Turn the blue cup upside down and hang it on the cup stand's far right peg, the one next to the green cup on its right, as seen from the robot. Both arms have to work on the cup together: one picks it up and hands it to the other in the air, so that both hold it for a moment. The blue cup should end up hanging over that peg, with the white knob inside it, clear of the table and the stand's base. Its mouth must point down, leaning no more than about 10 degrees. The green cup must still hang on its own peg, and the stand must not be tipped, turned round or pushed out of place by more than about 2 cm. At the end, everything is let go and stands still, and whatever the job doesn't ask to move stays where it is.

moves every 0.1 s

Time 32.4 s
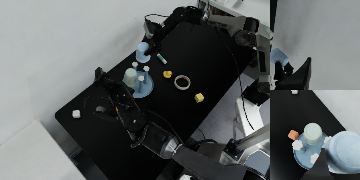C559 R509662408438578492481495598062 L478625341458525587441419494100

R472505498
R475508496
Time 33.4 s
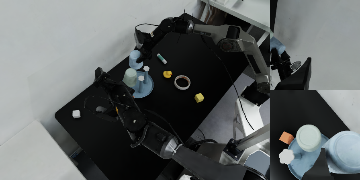C559 R502677408441580492481496598062 L478625341458525587441419494100

R498536497
R498537497
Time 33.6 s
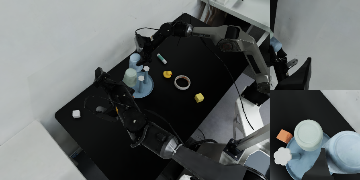C559 R502683407440580492481496598062 L478625341458525587441419494100

R498531497
R498523497
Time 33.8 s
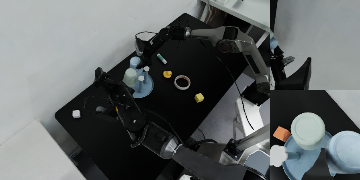C559 R502687407440580492481496598062 L478625341458525587441419494100

R498514497
R498507497
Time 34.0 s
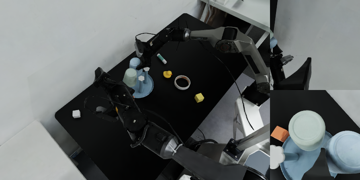C559 R501690408440579492481495598062 L478625341458525587441419494100

R500506496
R501505496
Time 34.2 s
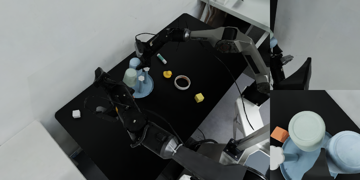C559 R501690407439579492481495598062 L478625341458525587441419494100

R501505497500500500514
R501505497500500500509
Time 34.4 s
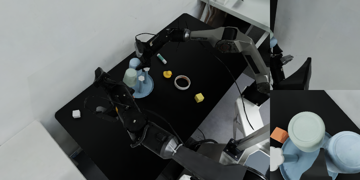C559 R501690408438578493482495598068 L478625341458525587441419494100

R502505496500499499505
R503506495
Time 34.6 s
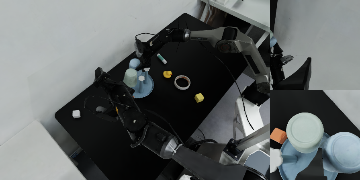C559 R501690408438578493482495598071 L478625341458525587441419494100

R503506495
R503506495
R504496496
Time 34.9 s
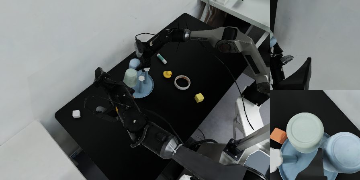C559 R501690408438578493482495598071 L478625341458525587441419494100

R505486496
R512465497499499498530
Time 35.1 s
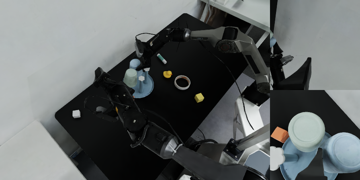C559 R502689407439579492480495598077 L478625341458525587441419494100

R517445499499500499530
R517444501500501500517
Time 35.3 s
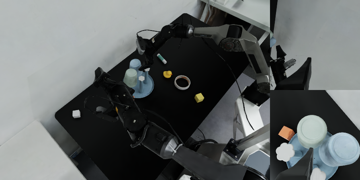C559 R504683406441580491479496598097 L478625341458525587441419494100

R515452503
R510471506
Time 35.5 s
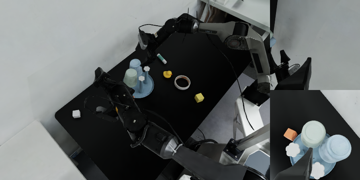C559 R506674406440579491479495598099 L478625341458525587441419494100

R506485506
R503493505
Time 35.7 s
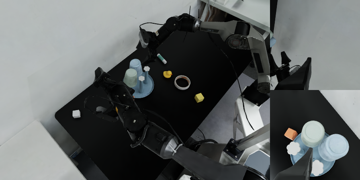C559 R507672406440580491479495598099 L478625341458525587441419494100

R502494505
R502493505
R502493504
R502493504
R501493504
R502493505
R502493505
R501493504
R501493504
R501493504
R501493504
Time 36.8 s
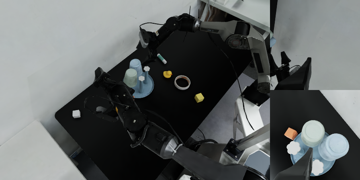C559 R507673406440580491479495598099 L478625341458525587441419494100

R501493504
R501493504
